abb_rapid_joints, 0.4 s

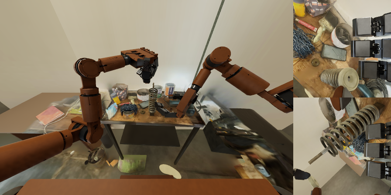R joints 4 64 23 -76 -53 -103 18, 533 -138 205, 83 55 1, 55 -83 0, 59, tips -133 -50 134, -160 -116 132, -137 -145 130, -114 -171 117. L joints -144 -109 -81 104 -23 -71 -155, 556 0 336, 1 12 -99, 100 8 2, 28, tips -133 63 126, -133 104 120, -100 122 122, -75 146 111. Torso joints 631. Base. Head 0 36. Camera 82 1 547, 81 0 -59, 0 -100 0
T_ROB_R: MoveAbsJ [3.6,64.2,23.2,-76.3,-53.2,-103.1,18.3], vmax, fine, tool0;
T_ROB_R: g_MoveTo 59.1;
T_ROB_R: Set_thumb [-132.9,-49.5,134.0];
T_ROB_R: Set_index [-160.1,-115.9,131.5];
T_ROB_R: Set_middle [-137.3,-144.8,129.5];
T_ROB_R: Set_ring [-114.4,-171.0,116.6];
T_ROB_L: MoveAbsJ [-143.9,-108.8,-81.1,103.6,-23.1,-71.0,-154.8], vmax, fine, tool0;
T_ROB_L: g_MoveTo 28.4;
T_ROB_L: Set_thumb [-133.0,63.4,125.6];
T_ROB_L: Set_index [-133.1,104.4,120.0];
T_ROB_L: Set_middle [-99.7,122.4,122.3];
T_ROB_L: Set_ring [-75.2,145.7,111.3];
Set_torso [631.3];
Set_base [0.0,0.0,0.0];
Set_head [0.0,36.1];

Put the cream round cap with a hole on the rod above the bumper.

T_ROB_R: g_MoveTo 58.7;
T_ROB_R: Set_thumb [-132.8,-50.0,133.6];
T_ROB_R: Set_index [-159.7,-115.7,131.5];
T_ROB_R: Set_middle [-136.8,-144.5,129.6];
T_ROB_R: Set_ring [-114.2,-170.9,116.6];
T_ROB_L: MoveAbsJ [-145.7,-113.8,-77.6,94.6,-13.8,-62.6,-157.1], vmax, fine, tool0;
T_ROB_L: g_MoveTo 27.1;
T_ROB_L: Set_thumb [-132.9,63.0,126.0];
T_ROB_L: Set_index [-133.3,104.5,119.9];
T_ROB_L: Set_middle [-99.1,121.8,122.2];
T_ROB_L: Set_ring [-74.9,145.3,111.2];
Set_head [0.0,36.0];
